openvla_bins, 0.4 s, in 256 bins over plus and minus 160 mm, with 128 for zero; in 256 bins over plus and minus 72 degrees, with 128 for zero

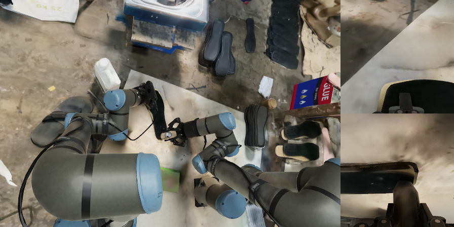R -19 107 927, -84 26 48, 25 96 -8, 36. L -82 -91 970, 42 -13 90, 32 95 -1, 0. Camera 955, 31 -12 -94

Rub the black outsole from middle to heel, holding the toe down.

130 133 128 128 128 128 0 128 128 128 128 128 128 0
